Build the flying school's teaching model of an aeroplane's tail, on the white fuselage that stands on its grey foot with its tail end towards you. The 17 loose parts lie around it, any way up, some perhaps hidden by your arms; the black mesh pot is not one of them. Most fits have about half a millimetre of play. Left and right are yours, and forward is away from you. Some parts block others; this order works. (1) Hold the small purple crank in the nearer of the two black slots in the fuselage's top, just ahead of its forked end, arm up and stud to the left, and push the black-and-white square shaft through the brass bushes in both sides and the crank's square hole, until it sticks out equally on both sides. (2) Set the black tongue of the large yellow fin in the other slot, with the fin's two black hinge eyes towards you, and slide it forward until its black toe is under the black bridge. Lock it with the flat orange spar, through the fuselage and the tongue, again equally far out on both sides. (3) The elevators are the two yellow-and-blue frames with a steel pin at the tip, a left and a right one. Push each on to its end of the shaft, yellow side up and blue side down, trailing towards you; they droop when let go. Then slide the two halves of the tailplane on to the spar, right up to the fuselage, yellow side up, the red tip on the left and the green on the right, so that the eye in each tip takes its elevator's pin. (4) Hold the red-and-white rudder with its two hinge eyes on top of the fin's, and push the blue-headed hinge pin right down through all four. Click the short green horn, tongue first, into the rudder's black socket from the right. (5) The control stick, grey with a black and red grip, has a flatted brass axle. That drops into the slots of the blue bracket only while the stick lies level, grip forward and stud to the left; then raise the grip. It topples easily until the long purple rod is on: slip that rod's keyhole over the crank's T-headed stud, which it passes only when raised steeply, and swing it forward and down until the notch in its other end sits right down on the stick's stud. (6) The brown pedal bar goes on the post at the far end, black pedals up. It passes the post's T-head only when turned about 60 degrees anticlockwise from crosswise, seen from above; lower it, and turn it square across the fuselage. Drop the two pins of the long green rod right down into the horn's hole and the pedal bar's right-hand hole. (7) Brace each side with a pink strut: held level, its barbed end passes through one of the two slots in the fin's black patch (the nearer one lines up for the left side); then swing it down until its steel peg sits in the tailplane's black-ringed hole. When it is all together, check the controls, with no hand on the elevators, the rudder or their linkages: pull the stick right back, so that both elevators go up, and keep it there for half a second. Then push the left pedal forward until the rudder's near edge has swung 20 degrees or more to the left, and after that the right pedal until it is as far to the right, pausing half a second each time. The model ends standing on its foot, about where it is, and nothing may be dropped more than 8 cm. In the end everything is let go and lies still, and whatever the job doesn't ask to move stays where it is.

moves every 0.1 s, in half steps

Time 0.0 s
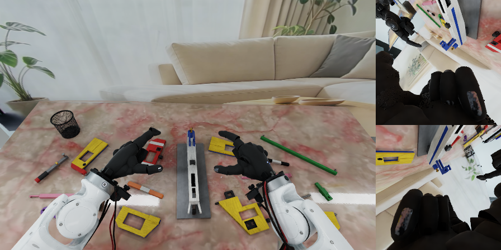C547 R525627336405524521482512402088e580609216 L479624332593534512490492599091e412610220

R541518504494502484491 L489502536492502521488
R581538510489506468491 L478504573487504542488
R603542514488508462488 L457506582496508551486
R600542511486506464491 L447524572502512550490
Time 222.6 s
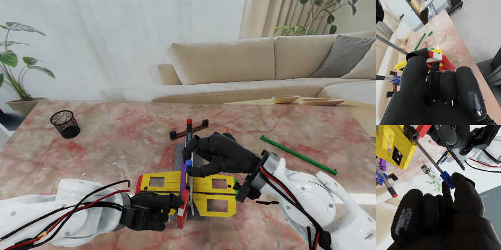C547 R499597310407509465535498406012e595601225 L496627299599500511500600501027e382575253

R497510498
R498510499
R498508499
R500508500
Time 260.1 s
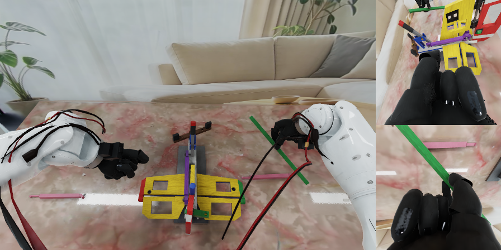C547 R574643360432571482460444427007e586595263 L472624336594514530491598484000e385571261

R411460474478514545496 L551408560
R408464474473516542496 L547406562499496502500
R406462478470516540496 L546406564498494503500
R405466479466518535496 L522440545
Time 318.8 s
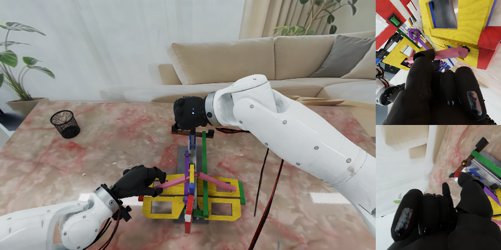C547 R503609359515590541594500467029e587581275 L482645321588548493507503600011e386581254

L498506499
hold
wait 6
L500500500500500500514
hold
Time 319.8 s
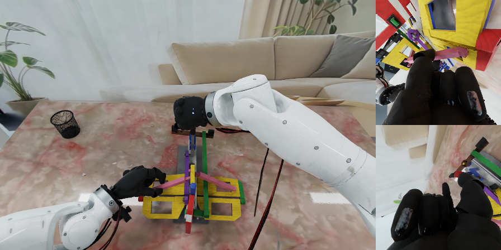C547 R503609359515590541594500467029e587581275 L481645321588547493506503600014e386581254

R504522508 L500500500500500500508
R507542517500498503500e508488503
R507550517e507488505 L500498500500500500512
R513544516 L500498500500500500512
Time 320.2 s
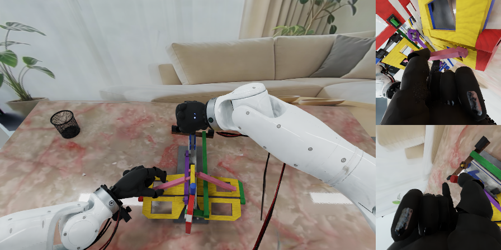C547 R504616362513590541595501468029e588580276 L481645321588547493506504600026e386581253

R508536513 L484490501500500500506
R505534511 L472480502
R500522503500500500495 L464470506
R499512494500500500495 L467460506
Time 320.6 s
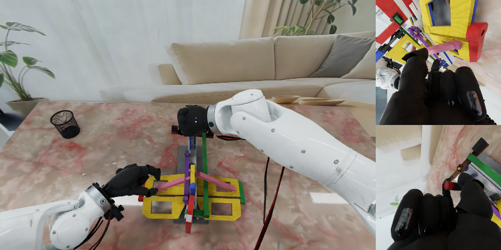C547 R505621364513590541595501468028e587581276 L476642321588547492506504600029e383577251

R497506493500500500490 L468456507
R497504493500500500491 L468454507
R497504493500500500489 L482470505
R497504493500500500493 L495486504
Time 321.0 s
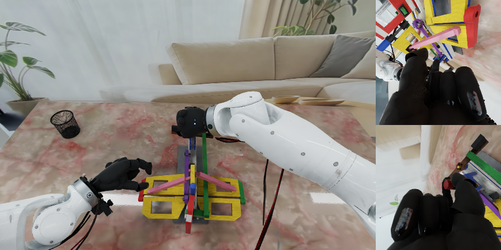C547 R504622363513590541595501468014e587581275 L471635322588547493506504600029e380572249

R502498484 L502496501
R501494471
R500494466
R500496466
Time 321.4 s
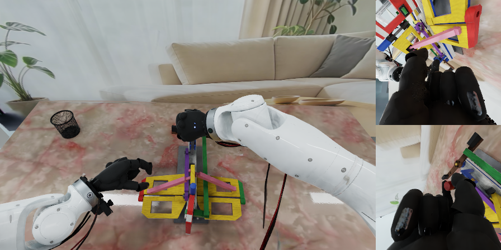C547 R504620358514590542594501467014e589582273 L471635322588547493506504600029e380572249

R499498463
R499500463
R500504466e518496488
R501504471e516494492
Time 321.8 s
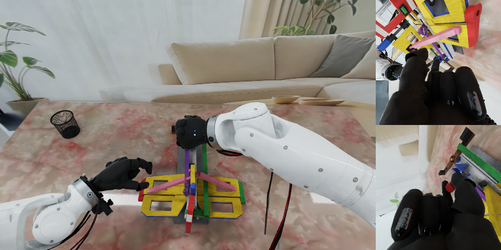C547 R504621352513590541594501467013e592582270 L471635322588547493506504600029e380572249

R501504478
R500504483
R500504483
R500504483
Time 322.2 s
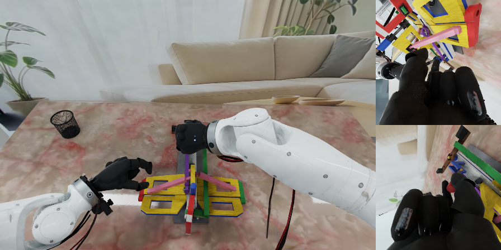C547 R504621348514590541594501467013e594582269 L471635322588547493506504600029e380572249

R499504484
R499504484
R499504487
R497504490
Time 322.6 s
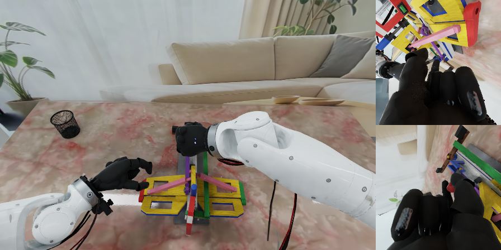C547 R504622347514590542594501467012e595582268 L471635322588547493506504600029e380572249

R497504493
R497504493
R497504493
R497504493
R497504493
R497504493
R497504493
R497504493
R497504493
R497504493
R498504496
R498504496
R498504496
R498504496
R498504496
R498504496
R498504496
R500498510
R501492523
R505490535
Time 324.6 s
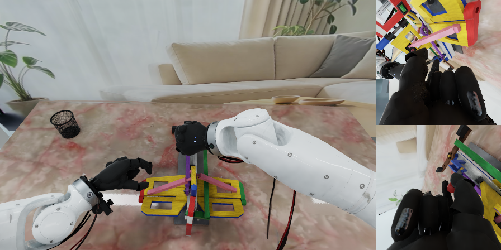C547 R503621349513590541595501468012e594582269 L471635322588547493506504600029e380572249

R506490543
R507496546
R505500545
R506504543 L509498543511502520500
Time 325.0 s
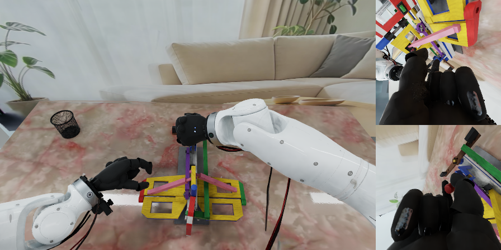C547 R504621356513590541595501468011e591581273 L471636323586550493507503600029e380573250

R506506543 L519496587521504539500
R507502532501502498508 L528484613529504542500
R506496519501502498508 L529484611529504542500
R505492513501502498513 L529486611529502542500
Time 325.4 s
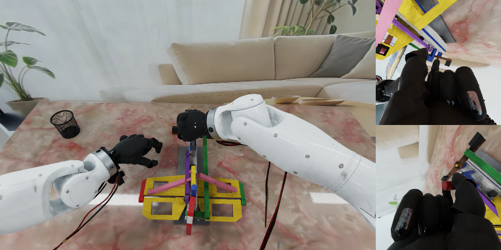C547 R504622360514590540595500468017e589580275 L476634343566575502511487599029e387574261

R505492513503502500511 L529486611530502541500
R506492516502500501515 L531490610528502540500e558512563
R506492516502500501511 L529494608527502541500e564510562
R502468504503502500505 L528500603523502536500
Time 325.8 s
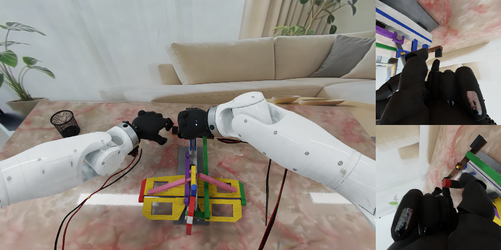C547 R505622361513591540595500468033e589580275 L483633365542589517520472594029e398576273

R496446488 L526506599520504534500
R500430493501512508500 L521526561512502521500
R507432505498522516500 L518538527504500508500
R518460515496534524500 L507534505
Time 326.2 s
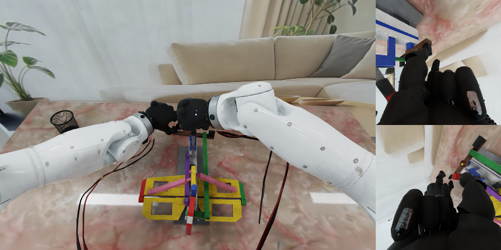C547 R505611360511592537590506458034e590581274 L487637376531592524525468591029e408577281

R527484524494542530500e505522479 L503518500
R530506524493546531500e503528475 L500504500
R531512522492546529500 L501504498
R528520515492544529496 L501504498
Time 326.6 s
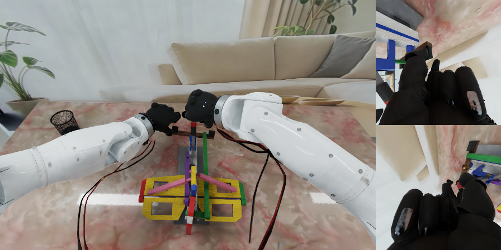C547 R511612364501596529569521431034e590586269 L486638376530592524525468591029e409577281

R527522514494546530500 L502504497
R526528511491546530500 L501504498
R525532510491544530500
R526540508494546530500
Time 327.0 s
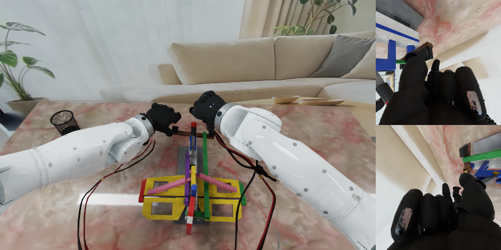C547 R515617366488596526537529412033e586594263 L487638376530592524525468591029e409577281

R527550504492548529500
R522566496492546529500
R520576492494546530500
R515554493494528515500
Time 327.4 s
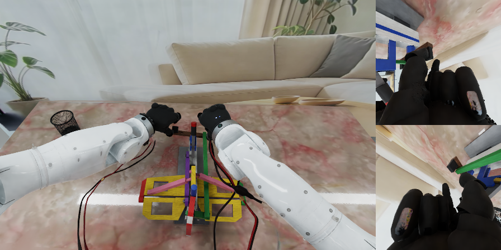C547 R519630365478594527503528404033e580602257 L487638376530592524525468591029e409577281

R507520497498508503500
R507496507
R507496505
R508498506
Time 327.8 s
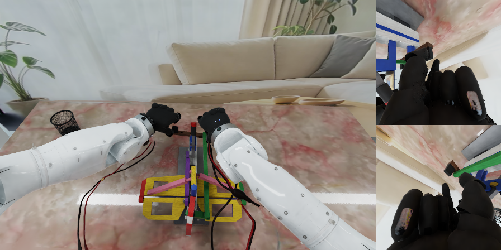C547 R519631365477594527502528404033e579603256 L487638376530592524525468591029e409577281

R508498506
R505498503
R503496502
hold
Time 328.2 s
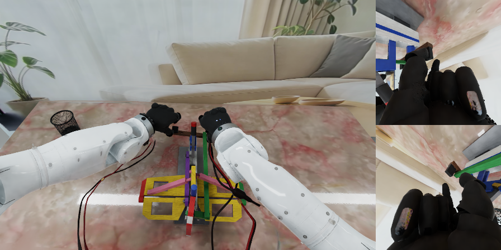C547 R520631365477594527501528404033e579603256 L487638376530592524525468591029e409577281

hold
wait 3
R508510513 L502500501
R516518526498502499500 L502500501
R521526529 L503502502
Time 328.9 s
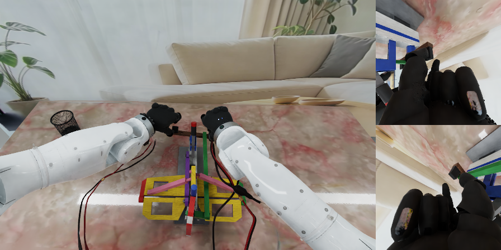C547 R522633369478594527500528404033e579602257 L487638376530592524525468591029e409577281

R515526528
R511530520 L504502501
R505530513
R498520506
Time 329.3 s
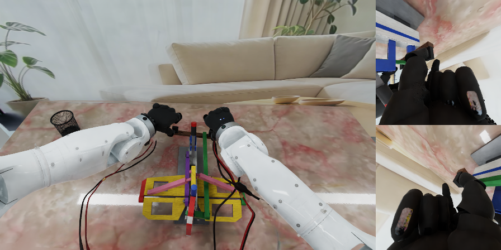C547 R524638373479594528500528404033e577602259 L488639376531592524525468591029e410578282

R497510508 L501500508
R496502512 L501500516
R498502513 L500498517
R498502513 L499496519
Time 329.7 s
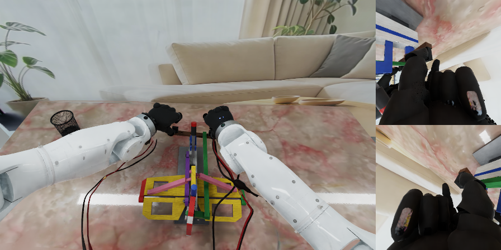C547 R524638375478594527500528404033e576602261 L488640378530593523526469591029e412578282

R499504512 L500494517
R498504513 L499492519
R500504514 L499492522
R499502512 L498492520
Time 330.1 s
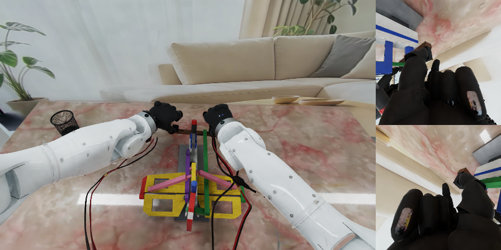C547 R524638378478594527500528404033e574602262 L488640380530593523526469591030e414578283

R500502507 L498492513
L497492508
L497492508
L497492508
L497492508
